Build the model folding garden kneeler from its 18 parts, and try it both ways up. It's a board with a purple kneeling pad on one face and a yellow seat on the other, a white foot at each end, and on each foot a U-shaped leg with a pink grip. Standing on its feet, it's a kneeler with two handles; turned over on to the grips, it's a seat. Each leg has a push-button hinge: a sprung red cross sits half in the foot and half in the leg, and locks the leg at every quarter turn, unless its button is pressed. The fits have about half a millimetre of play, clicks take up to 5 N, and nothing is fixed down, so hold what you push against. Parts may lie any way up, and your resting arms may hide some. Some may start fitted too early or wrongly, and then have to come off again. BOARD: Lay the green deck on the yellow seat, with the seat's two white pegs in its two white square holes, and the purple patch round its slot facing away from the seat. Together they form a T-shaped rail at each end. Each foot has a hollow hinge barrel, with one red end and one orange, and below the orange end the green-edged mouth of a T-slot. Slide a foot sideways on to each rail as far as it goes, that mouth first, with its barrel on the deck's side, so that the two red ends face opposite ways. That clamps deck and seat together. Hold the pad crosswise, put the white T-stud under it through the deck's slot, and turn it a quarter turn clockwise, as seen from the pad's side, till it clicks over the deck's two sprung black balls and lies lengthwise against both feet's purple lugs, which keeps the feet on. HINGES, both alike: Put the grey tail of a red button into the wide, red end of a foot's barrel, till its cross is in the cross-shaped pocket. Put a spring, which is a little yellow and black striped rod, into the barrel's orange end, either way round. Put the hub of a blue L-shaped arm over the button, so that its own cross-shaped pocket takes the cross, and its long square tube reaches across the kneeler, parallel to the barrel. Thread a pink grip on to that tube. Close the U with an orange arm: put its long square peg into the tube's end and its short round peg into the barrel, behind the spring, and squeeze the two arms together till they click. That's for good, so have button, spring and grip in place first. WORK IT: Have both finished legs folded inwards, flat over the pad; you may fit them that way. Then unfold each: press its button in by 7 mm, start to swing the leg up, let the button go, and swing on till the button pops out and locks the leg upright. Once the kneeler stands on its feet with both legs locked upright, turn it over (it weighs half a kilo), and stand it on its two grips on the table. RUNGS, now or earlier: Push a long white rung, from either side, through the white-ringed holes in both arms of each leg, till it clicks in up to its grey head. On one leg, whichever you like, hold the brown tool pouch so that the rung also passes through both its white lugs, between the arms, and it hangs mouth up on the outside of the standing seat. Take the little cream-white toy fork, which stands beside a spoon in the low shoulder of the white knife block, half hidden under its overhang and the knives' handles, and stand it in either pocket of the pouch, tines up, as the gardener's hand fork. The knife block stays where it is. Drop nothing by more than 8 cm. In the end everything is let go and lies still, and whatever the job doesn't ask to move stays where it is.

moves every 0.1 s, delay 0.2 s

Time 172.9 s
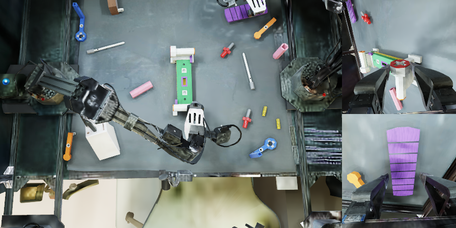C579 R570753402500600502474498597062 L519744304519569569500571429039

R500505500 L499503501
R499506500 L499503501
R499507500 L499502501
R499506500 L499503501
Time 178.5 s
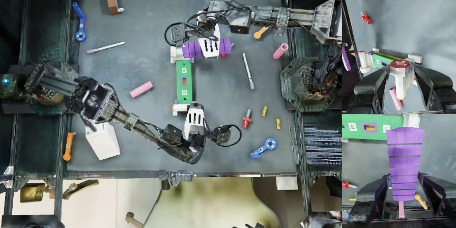C579 R527729351501600500490500599054 L519744304519569570500571429039

R476500479 L499503501
R478503481501502502490 L499503501
R475507482501503502490 L499503502
R473510479501503502490 L499503502
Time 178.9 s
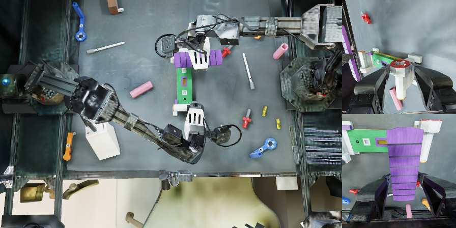C579 R520732342501600500493500600054 L519744304519569570500571429039

R478506482501501503490 L499503502
R483506487501501503490 L499503502
R486507491501502503490 L499503501
R486507492501502503490 L499503502
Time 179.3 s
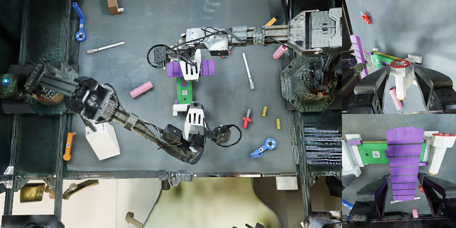C579 R514737335502600500495500600054 L519744304519569570500571429039

R488505492501501503490 L499503501
R489502493 L499503502
R489500495501501503490 L499503501
R491498498501501503490 L499503501
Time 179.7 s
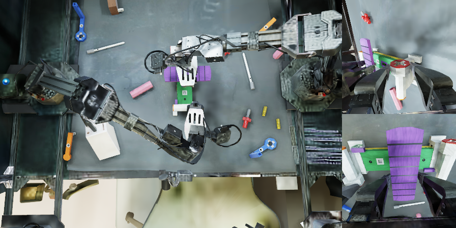C579 R512742332502600500497500600054 L519744304519569570500571429039

R492498498 L499503502
R493497497501500503490 L499503501
R493498497 L499503501
R494499497 L499503501
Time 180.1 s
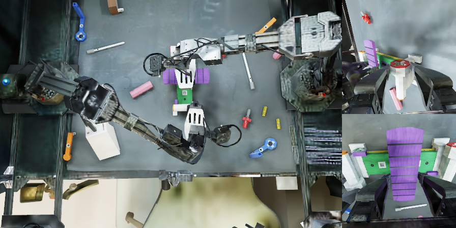C579 R511744331502600500498500600054 L519744304519569570500571429039

R495499498 L499503502
R496497500 L500503502
R497496500 L499503502
R497496500 L499503501
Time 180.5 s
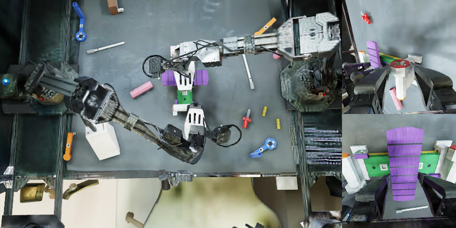C579 R510745330501600500497500600054 L519744304519569570500571429039

R498496500 L499503502
R498496500 L499503501
R498496500 L499503502
R498497501 L499503501
R499497500 L499503501
R499496501 L499503501
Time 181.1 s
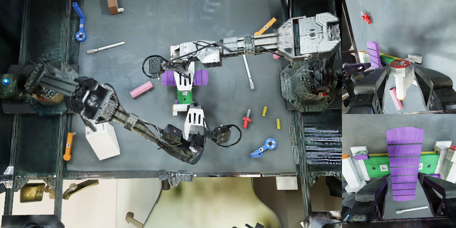C579 R510745330500600501498499600054 L519744304519569570500571429039

R499497500 L499503501
R499497500 L499503502
R499497500 L499503501
R499497500 L499503501
R499497500 L499503501
R499497500 L499503501
R499498500 L499503501
L499503501
L500503501
R500500499 L499503501
R501500499 L500503502
R502502497 L499503502
R503504497501499500490 L499503501
R504506497 L499503501
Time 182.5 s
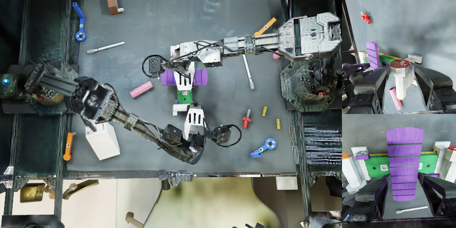C579 R510744330499600501498499600054 L519744304519569570500571429039

R505508497501499499490 L499503502
R505508499 L499503501
R504508500 L499503501
R504508500 L499503502
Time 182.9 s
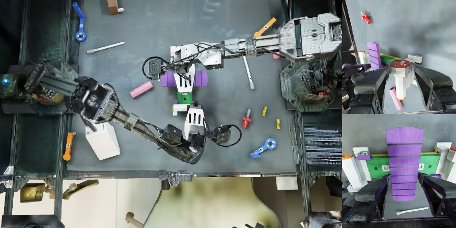C579 R510745329498600502497498600054 L519744304519569570500571429039

R504508500 L499503501
R504507500 L499503502
R505507500 L499503502
R505507500 L499503502
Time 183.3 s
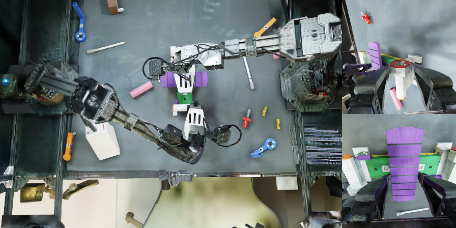C579 R510745329498600502497498600054 L519744304519569570500571429039

R503505500 L499503502
R502504501 L499503502
R501502501 L499503501
R501502501 L499503502
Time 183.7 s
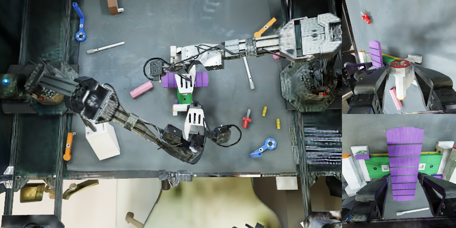C579 R511746329499600502497498600054 L519744304519569570500571429039

R501502500 L500502502
L499503501
L500503502
L500503502
L499503502
L500502502
L500503501
L499503501
L500502502
L500503501
L499503501
L500503502
L499503502
R500501500 L499503501
R500502500 L499503501
R500503500 L499503501
R500503500 L499503501
R499503500 L499503501
R499503500 L499503501
R500502500 L499503502
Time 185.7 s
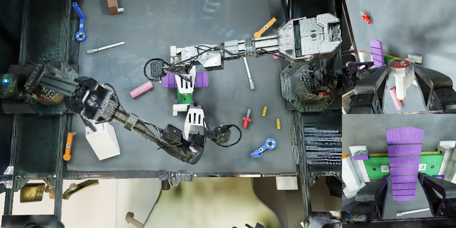C579 R511747329500600502497498600054 L519744304519569570500571429039

R500502500 L499503502
R499501500 L499503501
R499501500 L499503501
R498501500 L499502501
R497501501 L499503501
R497502500 L499503502
R497502500 L499503501
R497502500 L499503501
R496503500 L499503501
R497504500 L499502501
R497504500 L499503501
R498507500 L500502502
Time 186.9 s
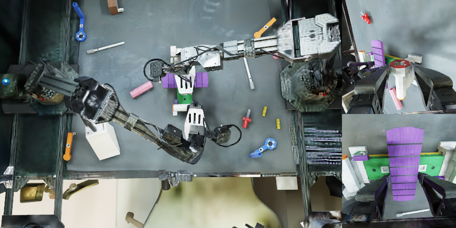C579 R511748329500600502497498600054 L519744304519569570500571429039

R498509500 L499503501
R500500500 L499503502
R500500500 L500503501
L499502501
L500502501
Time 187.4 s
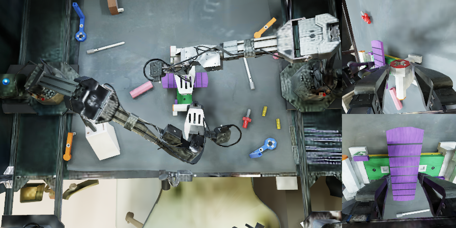C579 R510748329499600502497498600054 L519744304519569570500571429039

L500503501
R500499500 L499502501
R500498500 L500502501
R500497500 L499503501
R499496500 L500503501
R499496500 L500503501
R498497500 L499502501
R497497501 L500502502
R496498500 L500503501
R496499500 L500502501
R495499500 L499503501
R495499501 L500503501
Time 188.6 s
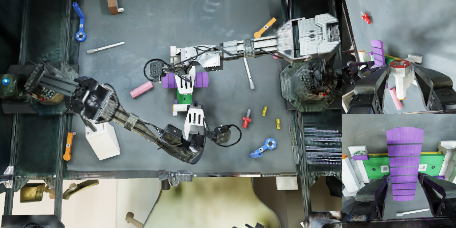C579 R511748329500600502497498600054 L519744304519569570500571429039

R496499502 L500503502
R497499503 L500503501
R499500503 L500502502
R499500503 L500502501
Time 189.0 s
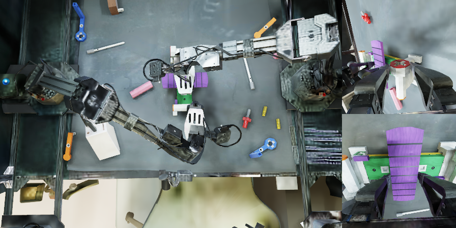C579 R510748329500600502497498600054 L519744304519569570500571429039

R500500501 L500502501
R501501500 L500502501
R500501498 L500503501
R499501498 L500502501
R498501498 L500503501
R496501500 L500503501
R497501501 L500502501
R497502502 L500502501
R498502503 L500503501
R500501503 L500503501
R501500502 L499503501
R502500501 L499503502
R502500500 L500503502
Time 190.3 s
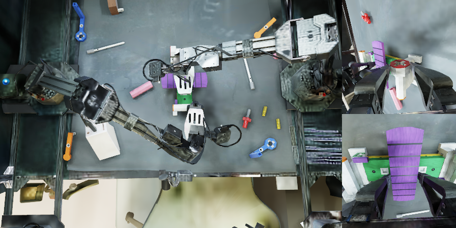C579 R510749329500600502496498600054 L519744304519569570500571429039

R501499499 L500503501
R500500500 L499502501
R499501500 L500502501
R500503500 L500502501
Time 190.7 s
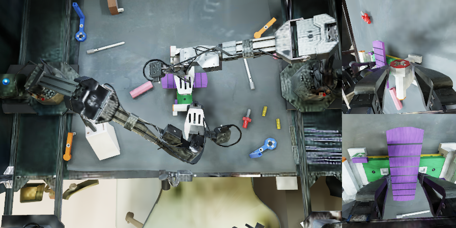C579 R510749329500600502496498600054 L519744304519569570500571429039

R500505500 L499503501
R500506500 L500502501
R501507500 L500503501
R501506500 L500502501
R501504500 L500502501
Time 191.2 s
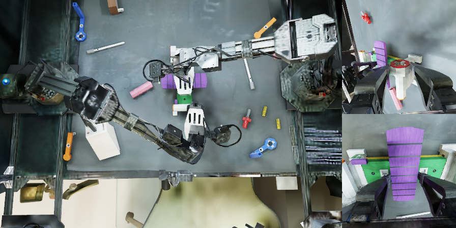C579 R510751329499600502496498600054 L519744304519569570500571429039

R501504500 L500502502
R500504500 L500502502
R501504500 L500503501
R501504500 L500502501
R501504500 L500502501
R500504500 L500502501
R501504500 L500502501
R501504500 L500503501
R501504500 L500502501
R501503500 L499502501
R501503500 L500502502
R501503500500506500490 L500503501
R501502500500511500490 L500503502
R501502500499517500490 L500502501
R501502500499520500490 L500502501
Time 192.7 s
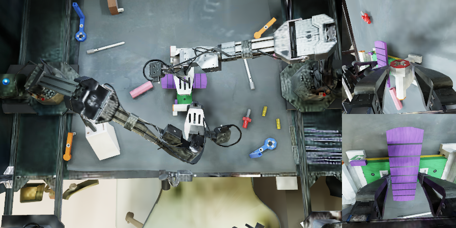C579 R510751329499600502500498600054 L519745304519569570500571429039

R501502499499521500490 L500502502
R500502498499522500490 L500502502
R501502500499522499490 L500503501
R501502499500522499490 L499502501
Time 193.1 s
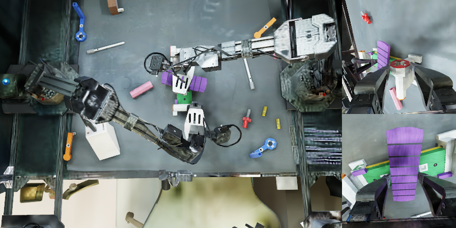C579 R509751329499600502525498597054 L519745304519569570500571429039

R500502500499522499490 L500502501
R500502500499522499490 L500503501
R501502500499522499490 L500503501
R500502500499523499490 L500502501
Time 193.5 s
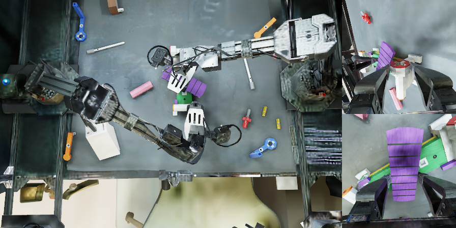C579 R509751328500600502550499586054 L519745304519569570500571429039

R501502500499523499490 L500502501
R500502499499522499490 L500502501
R500502499499522500490 L500502501
R501502499499522499490 L499503502
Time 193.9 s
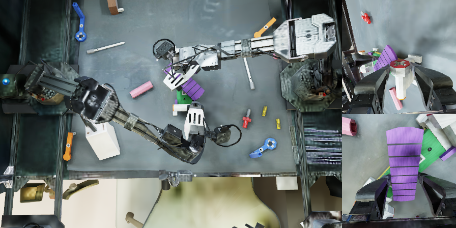C579 R509751329500600502573499568054 L519745304519569570500571429039

R501502498499522499490 L500502502
R500502497499521499490 L500503501
R501502497499521499490 L499503501
R500502496499521499490 L499502501
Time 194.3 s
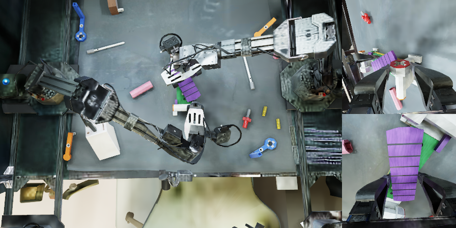C579 R509751330501600501589499545054 L519745304519569570500571429039

R500502497499519500490 L500502501
R500502496499516500490 L500502501
R501502496499513499490 L500503501
R500502496499512500490 L499502501
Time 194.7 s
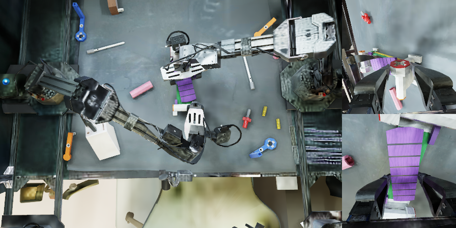C579 R508751330501600501598499522054 L519745304519569570500571429039

R501502496499511499490 L500503501
R500502497499511500490 L500502501
R501502497499511500490 L500502501
R501502498500512500490 L499502501
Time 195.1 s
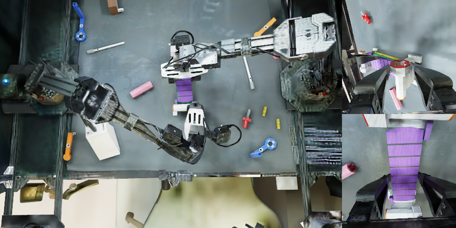C579 R508751330501600501600499508054 L519744304519569570500571429039

R501502497499512500490 L499503501
R501502497499510499490 L500502502
R500502497499508500490 L500502502
R501502497499507500490 L500502501
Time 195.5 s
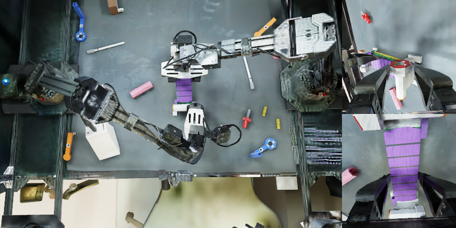C579 R508751330501600501600499500054 L519745304518569570501571429039

R501502497499506500490 L500502501
R501502497499505500490 L500502501
R500501497499505500490 L500503501
R500501496499504500490 L500502501
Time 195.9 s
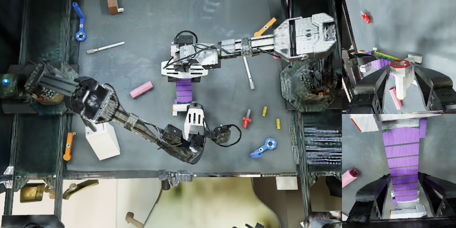C579 R508751330501600501600499497054 L519745304518569570501571429039

R500501497499504500490 L500502502
R500501497499504500490 L500502501
R501502497499505499490 L500503501
R501502497499504499490 L500503501
R501502497499503500490 L500502501
R501502497499501500490 L500502502
R500501497499499500490 L500503501
R500501495 L500502502
R501502495499498500490 L500502501
R501502494 L500503502
R501502494 L500502502
R501501494 L500503502
R500501494 L500503501
R500502494 L500502502
R501501494 L500502501
R501501494 L500503502
R500501494 L500503501
R500501494 L500503501
R501502494 L500502501
R500501494 L500502501
R501501494 L500502501
R501501494 L500503502
R500500494 L500503501
R501499494 L500503501
R500499493499500500490 L500502502
R500499493499501500490 L500502501
R501500493 L500503501
R500499492500501500490 L500502501
R501499491 L500502501
R501499491 L500503501
R501499491 L500503501
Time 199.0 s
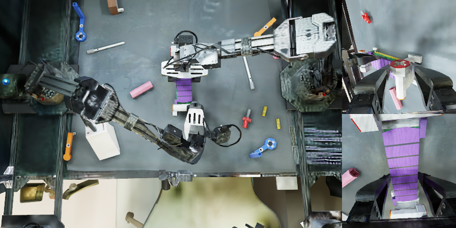C579 R508751330501600501600499497054 L519745304518569570501571429039

R500499491 L500502501
R500499491 L500502502
R501499490 L500502502
R500499490 L500502501
R500499490 L500503501
R500499490 L500503501
R501499491 L500502502
R501499491 L500503502
R500499491 L500503502
R500498491499500500490 L500503502
R501498491 L500503502
R500497490499499500490 L500502501
R501497490499498500490 L500502501
R501496490 L500503502
R501497489 L500503501
R501497488 L500502501
R500496487 L500502501
R500496487 L500502502
R500496486 L500503502
R500496486 L500503502
R501497486 L500503501
R500496487 L500503501
R500496487 L500502502
R501496488 L500502501
R501497488 L500503501
R501497488 L500503501
R501497488 L500502501
R500496491 L500502501
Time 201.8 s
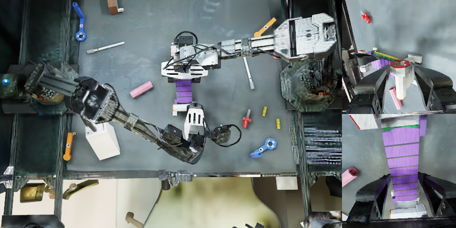C579 R508751329501600501600499497054 L519745304518569570501571429039

R501497495 L500502501
R500497496 L500502501
R500497497 L500503502
R500497498 L500503502
R500497500 L500502502
R500497501 L500502501
R500498502 L500503501
R500497504 L500502501
R499498504 L500502502
R500498505 L500502501
R500498505 L500503502
R500497505 L500502501
R500497504 L500502502
R500497505 L500503501
R499498504 L500502502
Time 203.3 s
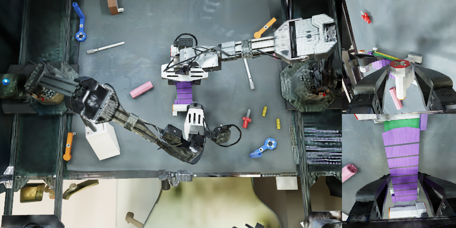C579 R508751328501600500600499498054 L519745304518569570500571429039

R499498505 L500502501
R500497504 L500502502
R499498504 L500502502
R499498504 L500502501
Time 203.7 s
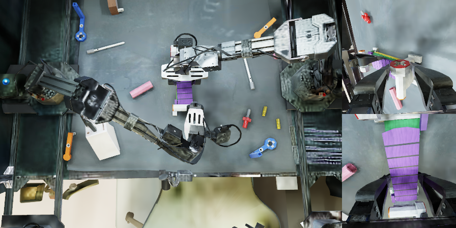C579 R508751328501600500600499499054 L519744304518569570500571429039

R499498504 L500502501
R499498503 L500503502
R500499503 L500503501
R499498502 L500502501
R500499502 L500502501
R499499502 L500502502
R499499502 L500502502
R499499502 L500503501
R499499502 L500502501
L500502501
L500503501
R499500502 L500502501
R499500502 L500502501
R499501502 L500502501
R500501503 L500502500
R500502503 L500502500
R500502503 L500502499
R500502503 L499503499
R500502503 L500503498
R500502503 L500502498
R500502503 L500502498
R500502503 L499503498
R501502502 L500502498
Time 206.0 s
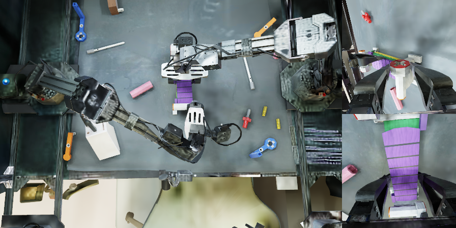C579 R508751328501600499600499499054 L519744304518569570501571430039

R501502502 L500502497
R501502502 L499503497
R501502501 L500502497
R501502501 L500502497
R501502501 L500502497
L500502497
L499503497
R501502501 L500503497
R501502501 L499503497
L500502497
L500502497
L500503497
L500502497
L500502497
R501502499 L500502497
R501502497 L500502497
R500502497 L500502497
